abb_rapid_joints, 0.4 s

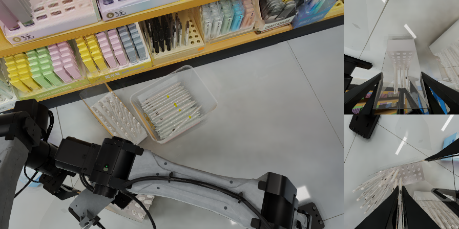R joints 56 121 115 -75 -13 -65, 216 113 146, -11 25 -96, 85 52 4, 8. L joints -7 108 87 -87 22 -50, 269 176 125, -33 -34 -88, 72 -69 0, 76. Camera 150 -3 792, 30 -10 -95, -30 -95 0
T_ROB_R: MoveAbsJ [56.0,121.0,114.8,-75.2,-13.2,-64.8], vmax, fine, tool0;
T_ROB_R: g_MoveTo 7.7;
T_ROB_L: MoveAbsJ [-7.4,107.6,87.0,-87.3,22.1,-50.0], vmax, fine, tool0;
T_ROB_L: g_MoveTo 76.0;

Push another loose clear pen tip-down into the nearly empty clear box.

T_ROB_R: MoveAbsJ [56.0,120.6,109.5,-70.2,-13.3,-64.8], vmax, fine, tool0;
T_ROB_R: g_MoveTo 0.0;
T_ROB_L: g_MoveTo 69.4;
